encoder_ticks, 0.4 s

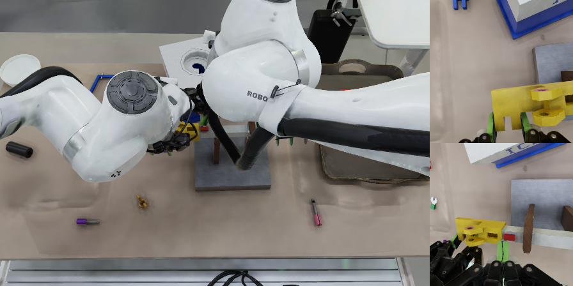R joints 15 -1 24 -116 14 125 32, 433 2 206, 1 27 -96, 3 -96 -27, 0. L joints -15 -14 -26 -141 9 140 -47, 397 103 132, 27 2 -96, 2 -100 -1, 33. Camera -13 -7 858, 51 -2 -86, -1 -100 2
2222,2039,2321,733,2207,3470,2410,0,1875,1889,1754,446,2147,3638,1511,33

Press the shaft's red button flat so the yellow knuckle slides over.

2222,2047,2321,713,2209,3496,2397,0,1875,1889,1754,446,2147,3638,1509,0
